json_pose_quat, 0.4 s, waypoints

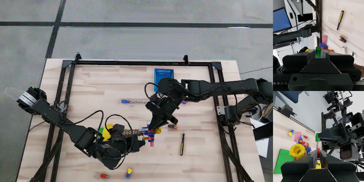R -108 -34 274, -68 60 -42, 0 57 82, 5. L -165 6 253, 22 -87 -45, 2 46 -89, 11. Camera -296 25 1045, 42 0 -91, 1 -100 0
{"right": {"position": [-0.108, -0.034, 0.274], "rotation": [0.321, 0.170, -0.825, -0.432], "gripper": 0.005}, "left": {"position": [-0.165, 0.006, 0.253], "rotation": [0.099, -0.049, 0.849, -0.516], "gripper": 0.011}}

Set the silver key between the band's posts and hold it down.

{"right": {"gripper": 0.000}, "left": {"position": [-0.159, 0.006, 0.253], "rotation": [0.102, -0.054, 0.851, -0.512], "gripper": 0.000}}
